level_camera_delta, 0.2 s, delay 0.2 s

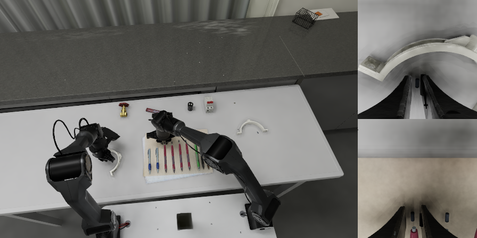R -88 924 443, -2 100 2, 100 2 7, 12. L -351 930 367, -1 100 0, 84 0 -54, 11. Camera 942, -2 85 52, 100 2 0

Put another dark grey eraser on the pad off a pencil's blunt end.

R500495501501500501499 L500495501501501500489
